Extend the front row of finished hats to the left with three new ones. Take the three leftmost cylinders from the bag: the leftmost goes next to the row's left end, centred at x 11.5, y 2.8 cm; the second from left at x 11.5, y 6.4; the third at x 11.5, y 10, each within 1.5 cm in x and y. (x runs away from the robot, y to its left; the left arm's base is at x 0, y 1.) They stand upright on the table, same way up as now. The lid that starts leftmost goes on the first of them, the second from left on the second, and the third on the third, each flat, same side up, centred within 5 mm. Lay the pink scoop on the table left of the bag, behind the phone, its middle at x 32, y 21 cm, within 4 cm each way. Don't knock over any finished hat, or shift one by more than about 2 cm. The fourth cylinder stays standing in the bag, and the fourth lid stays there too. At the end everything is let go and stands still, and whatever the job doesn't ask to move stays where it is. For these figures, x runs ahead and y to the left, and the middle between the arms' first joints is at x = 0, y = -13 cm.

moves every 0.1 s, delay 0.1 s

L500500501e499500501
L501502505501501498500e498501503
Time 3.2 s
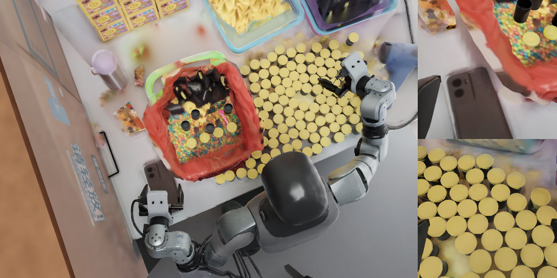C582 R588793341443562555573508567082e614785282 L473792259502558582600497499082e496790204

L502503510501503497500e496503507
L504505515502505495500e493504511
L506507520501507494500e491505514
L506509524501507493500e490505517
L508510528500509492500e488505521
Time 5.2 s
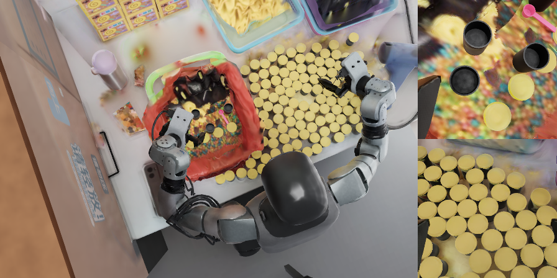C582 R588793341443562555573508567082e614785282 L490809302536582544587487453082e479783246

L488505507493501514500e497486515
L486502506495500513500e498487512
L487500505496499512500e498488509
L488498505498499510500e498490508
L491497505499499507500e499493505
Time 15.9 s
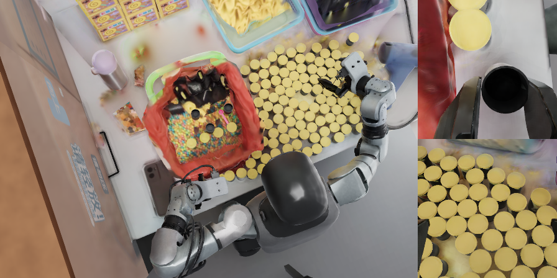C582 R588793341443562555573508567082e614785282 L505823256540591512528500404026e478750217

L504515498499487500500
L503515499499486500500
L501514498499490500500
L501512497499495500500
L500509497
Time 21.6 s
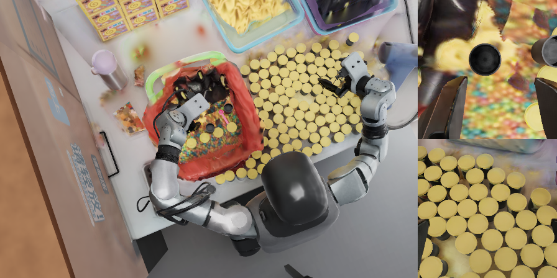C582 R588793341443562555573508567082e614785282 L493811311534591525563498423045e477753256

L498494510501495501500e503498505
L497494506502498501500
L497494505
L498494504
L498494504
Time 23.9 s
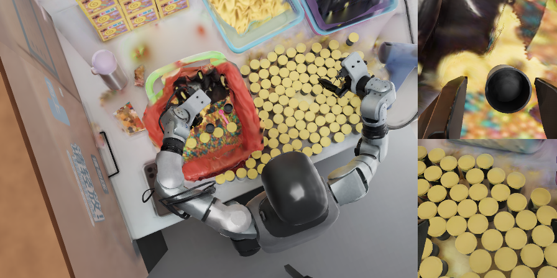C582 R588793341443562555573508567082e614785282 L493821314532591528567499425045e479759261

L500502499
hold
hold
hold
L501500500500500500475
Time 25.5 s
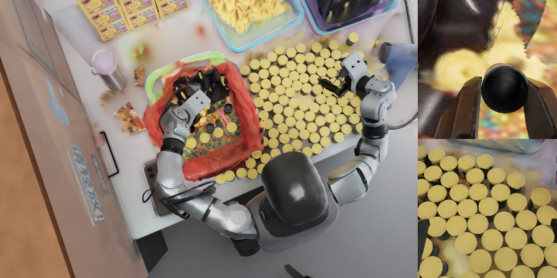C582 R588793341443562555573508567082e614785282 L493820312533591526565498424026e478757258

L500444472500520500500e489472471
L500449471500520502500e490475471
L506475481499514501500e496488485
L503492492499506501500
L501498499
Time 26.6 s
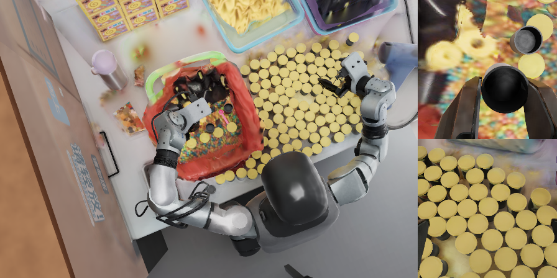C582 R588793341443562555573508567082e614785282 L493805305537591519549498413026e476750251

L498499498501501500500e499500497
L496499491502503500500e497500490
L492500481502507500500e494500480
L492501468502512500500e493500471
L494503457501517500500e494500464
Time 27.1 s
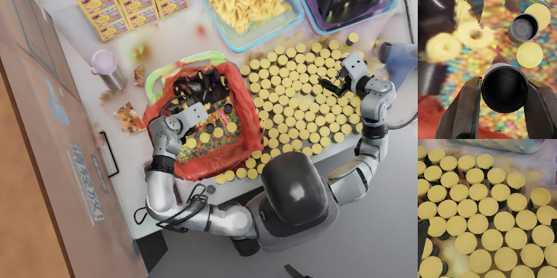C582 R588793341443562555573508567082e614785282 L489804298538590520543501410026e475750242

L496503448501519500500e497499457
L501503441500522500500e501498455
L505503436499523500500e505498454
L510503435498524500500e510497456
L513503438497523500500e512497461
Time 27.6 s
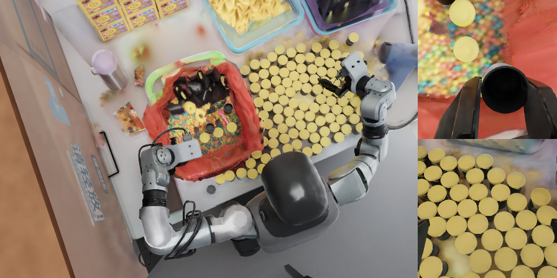C582 R588793341443562555573508567082e614785282 L487804274541591510520502402026e475749226

L514501447497521500500e513497468
L513503456496517499500e512498476
L511503470496512499500e508499486
L508503484497506498500e504499494
L505502492498502498500
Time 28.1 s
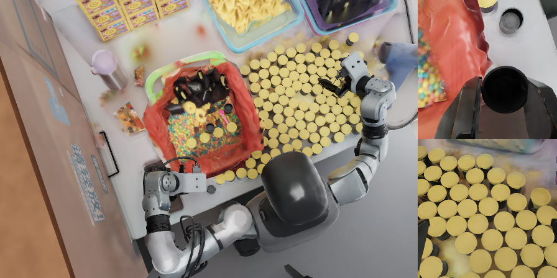C582 R588793341443562555573508567082e614785282 L490804259541591500498501400026e479748215

L503502495
L503502496
L503502496
L503502496
L502502497
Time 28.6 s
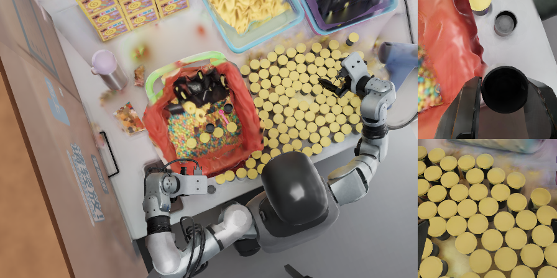C582 R588793341443562555573508567082e614785282 L491804258542591499498500400026e480748214

L501501499
hold
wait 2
L502505497
L503510494500498500500
L504513492
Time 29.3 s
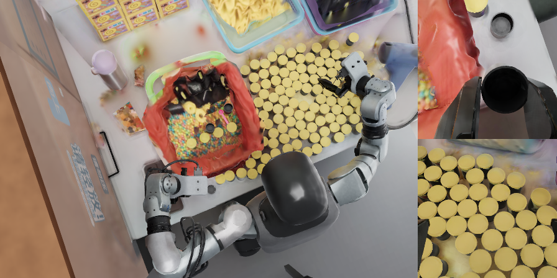C582 R588793341443562555573508567082e614785282 L492806257543590499500499400026e480748214

L503514491500497501500
L503515491
L503515490500497501500
L503515490
L503513491500498501500
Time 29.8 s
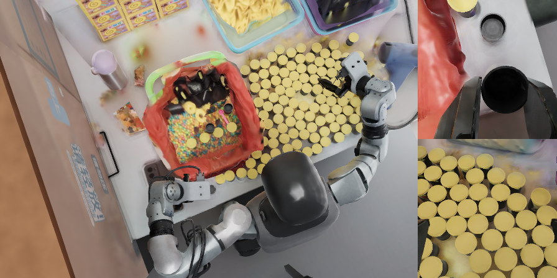C582 R588793341443562555573508567082e614785282 L493812253543590501504499400026e481748213

L503514494500495501500
L504515497500491500500
L504517499500488500500
L503516499500489501500
L504516499499490501500
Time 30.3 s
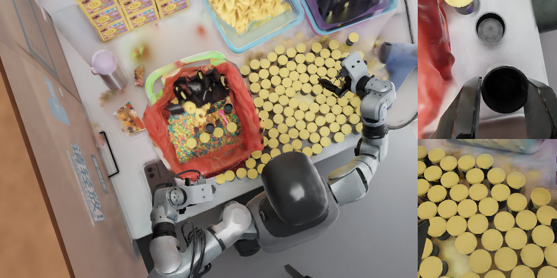C582 R588793341443562555573508567082e614785282 L495818252542590508519500402026e481747213

L504517498499489501500e496497508
L504518498499489500500e495498509
L503515501501489500500
L502512507503488501500
L503514501500486500500
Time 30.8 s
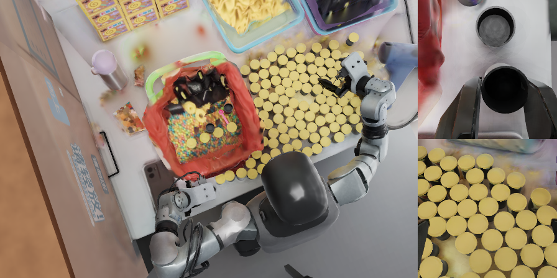C582 R588793341443562555573508567082e614785282 L496825252540591514532500405026e479748215

L502513499499490500500
L500512498499495500500
L499509498
L499507498
L500503498499499500520
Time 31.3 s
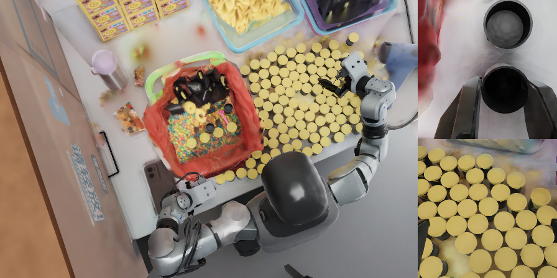C582 R588793341443562555573508567082e614785282 L496829253538591517540500408026e478749218

L501502498499499499520
L500501498499499500513
L500501498
hold
hold
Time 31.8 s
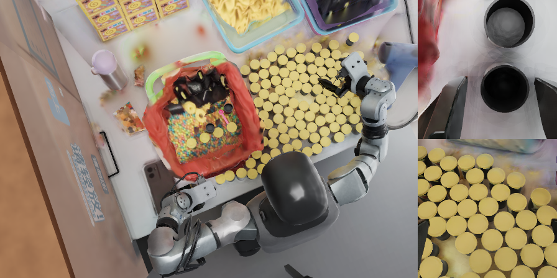C582 R588793341443562555573508567082e614785282 L496830252538591516540500409045e477749218

hold
L501494499500503499500
L501488498500506499500
L501483500501509500500
L501486501501509500500
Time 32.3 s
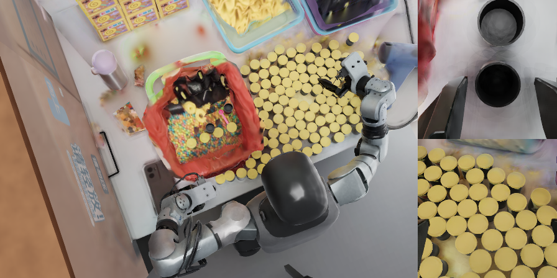C582 R588793341443562555573508567082e614785282 L496827251540591514538498407045e479748216

L499486501501511500500
L496485501501512499500
L493483502501513500500
L493486502501511500500
L493485501501511500500
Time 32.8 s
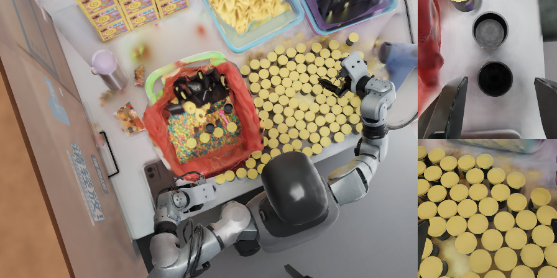C582 R588793341443562555573508567082e614785282 L496820252544590508523498403045e480747214

L493485501501512500500
L492483501502513500500
L494485501502511500500
L494486505501509499500e498497505
L494486509501507498500e496498508
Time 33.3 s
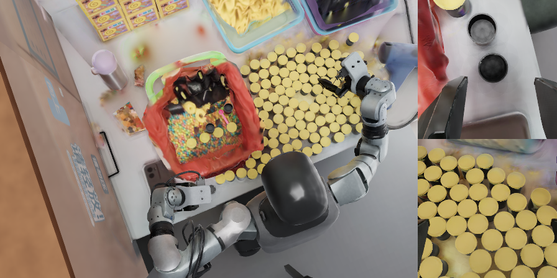C582 R588793341443562555573508567082e614785282 L494814251546589500505497400045e480747214

L493485514502507498500
L492483516503506499500
L493484514502506498500
L494488511502504499500
L496493508502502499500
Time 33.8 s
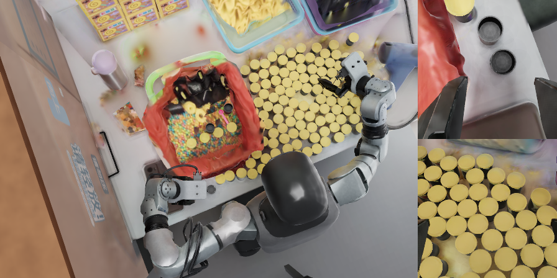C582 R588793341443562555573508567082e614785282 L492809255549587497497498400045e479747216

L498496505
L498497504
L498497504
L498498504
L498498504
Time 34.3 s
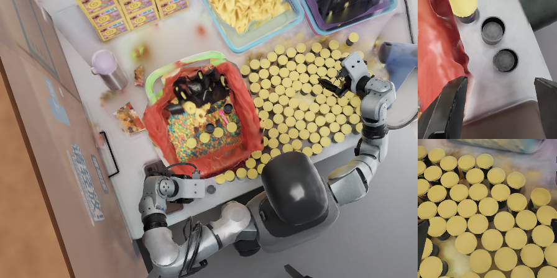C582 R588793341443562555573508567082e614785282 L492809256549587497497498400045e479747217

L499498503
L499499502
hold
hold
hold
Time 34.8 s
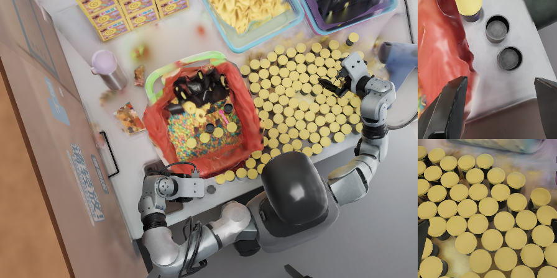C582 R588793341443562555573508567082e614785282 L491808256549587498497499400045e478747218

hold
L502500504500499499500e499501502
L505500515502496497500e496503506
L510500530504491494500e493506513
L514499544505486491500e490508520
L517499553504482489500e489509528
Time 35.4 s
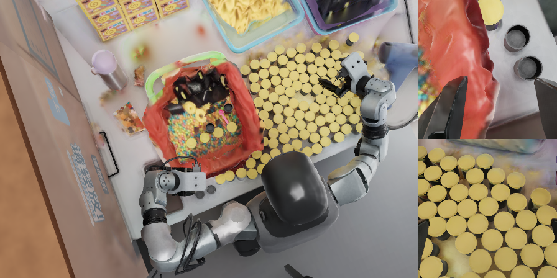C582 R588793341443562555573508567082e614785282 L495808265554584505503503400045e476748223

L517497560503480489500e490507534
L517497562501479492500e493503540
L515500556496478496500e497497544
L511507545490478500500e502492544
L505510537488478505500e506488542
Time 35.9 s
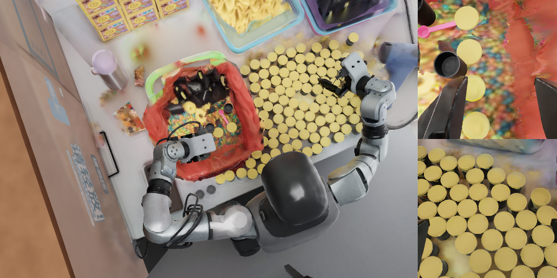C582 R588793341443562555573508567082e614785282 L504807291559578522530504405045e474749239

L502508531489481509500e510485539
L496507523490483512500e513483533
L492506516491486513500e514484526
L490504511493488513500e512486519
L490502507496492510500e508491511
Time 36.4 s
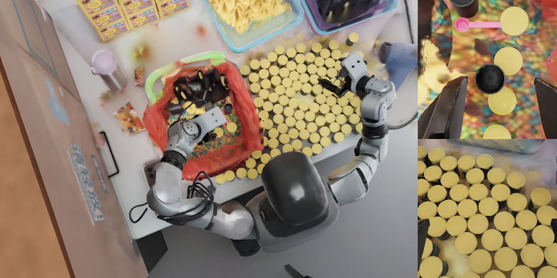C582 R588793341443562555573508567082e614785282 L504809302541589521550498413045e478744253

L494500503498495505500e504495504
L496498502
L497498502
L497497503
L498497503
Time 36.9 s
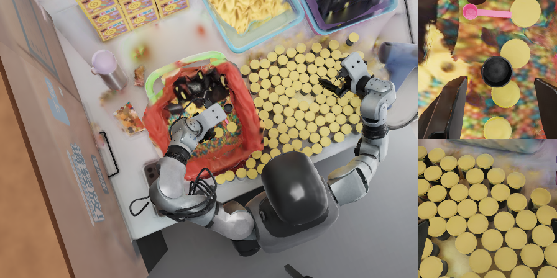C582 R588793341443562555573508567082e614785282 L503809302537591521553497415045e479742255

L498498502
L499499501
hold
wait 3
L500513502e501505506
L503537502e503515516
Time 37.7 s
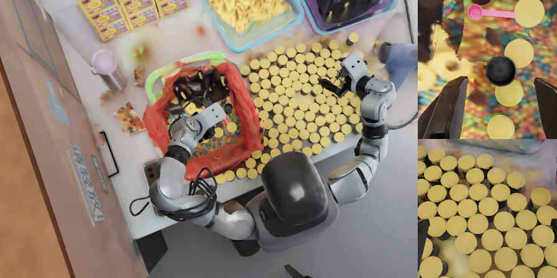C582 R588793341443562555573508567082e614785282 L503812303535591521554499416045e480743256

L505546501e503520519
L504529500e502514511
L502508502
L500501501
hold
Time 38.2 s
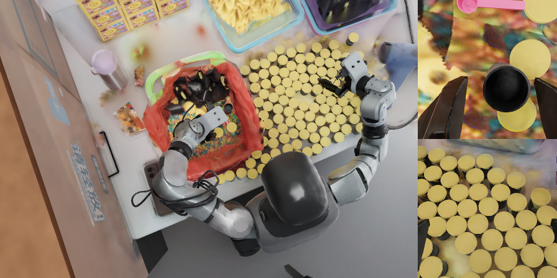C582 R588793341443562555573508567082e614785282 L504821303535591521553500415045e481747260

hold
L501501498
L501501498
hold
hold
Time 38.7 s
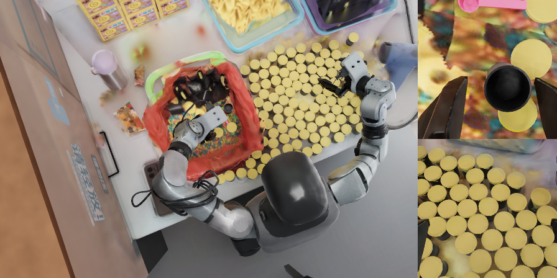C582 R588793341443562555573508567082e614785282 L504821303536591521553499415045e481747260

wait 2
L501500500500501500475
L500500500500500500475
L500500500500500500486
L500500500500500501495
L500500500500500500495
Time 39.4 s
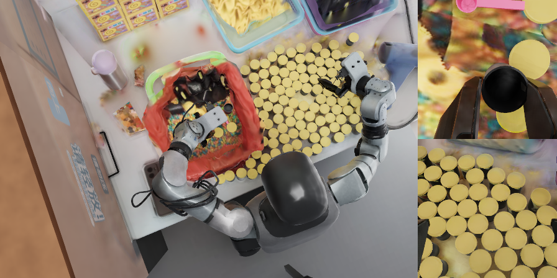C582 R588793341443562555573508567082e614785282 L504821303536591521553499415026e480747260

L500500500500500500495
L500500500500500500505
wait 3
L499494499500502500500e499497497
L497481494500507499500e496491489
L495466488501513500500e494484478
L493458481501517501500e493483471
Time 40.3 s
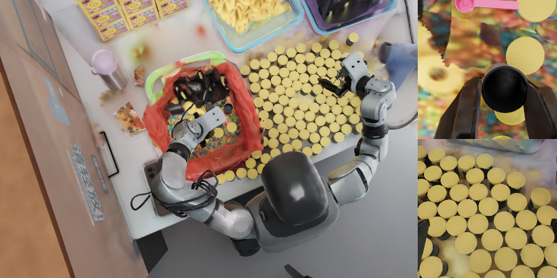C582 R588793341443562555573508567082e614785282 L503815301538590520549499413026e480745257

L494462477499517502500e494486472
L496474481498513502500e496492480
L498489490499508502500e499497491
L500497496500504501500
hold
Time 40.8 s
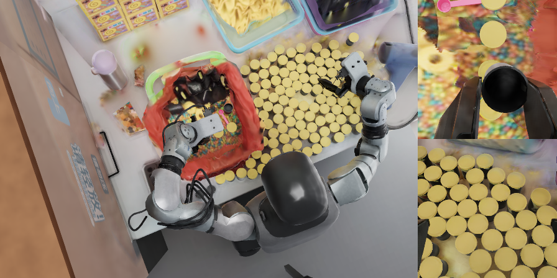C582 R588793341443562555573508567082e614785282 L501805295540590513535498406026e478741248

hold
hold
hold
L500499500501502500500e499501499
L500498497502503496500e496505493
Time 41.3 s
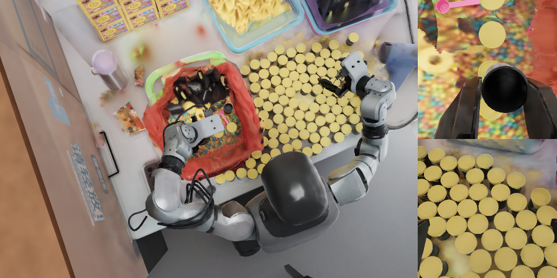C582 R588793341443562555573508567082e614785282 L501805295541590513534498406026e477742246

L499497492504506492500e493510485
L496496485506509490500e490515476
L490495478507511491500e491517468
L484495469508513494500e494517462
L479496460507515498500e498514458
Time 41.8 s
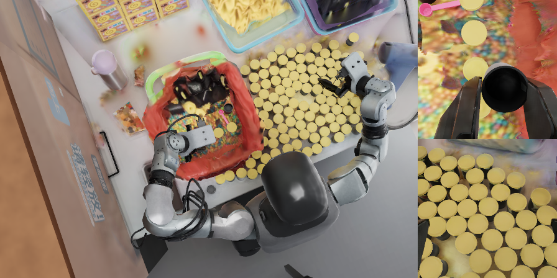C582 R588793341443562555573508567082e614785282 L498804286554583514524500403026e475746236

L474499450505516503500e503510457
L472500445502516507500e508505458
L472501443499515511500e512501462
L475502444496513511500e513498468
L480503451493511510500e512497476
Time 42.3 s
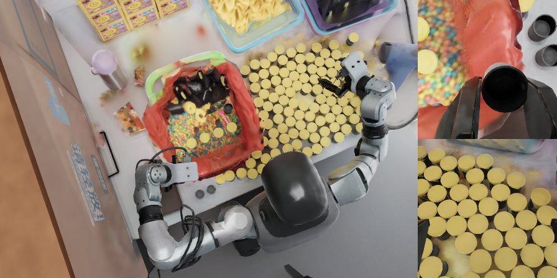C582 R588793341443562555573508567082e614785282 L485804260547588503503502400026e477749219

L488500467495508507500e508497486
L494499485498504504500e504498494
L498500493
L500501498
L501501498
